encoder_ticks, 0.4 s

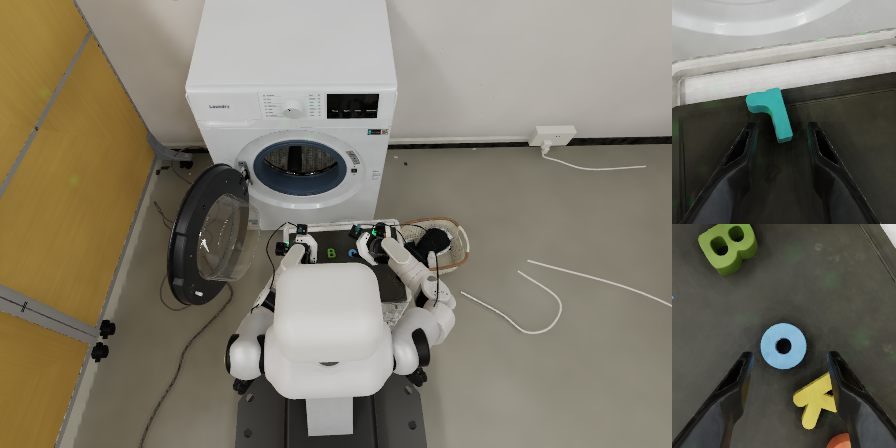R joints -38 -39 62 17 57 27 42, 351 -101 503, 27 53 -81, 89 -46 0, 35. L joints -34 -2 -33 53 -27 17 25, 404 66 483, 79 -10 -60, -12 -99 0, 22. Camera -132 -11 1608, 46 -2 -89, -3 -100 1
1613,1601,2757,2245,2697,2354,2521,35,1666,2025,1667,2652,1742,2236,2329,22

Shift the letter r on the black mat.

1613,1601,2757,2245,2697,2354,2521,35,1642,2002,1675,2734,1734,2215,2280,21
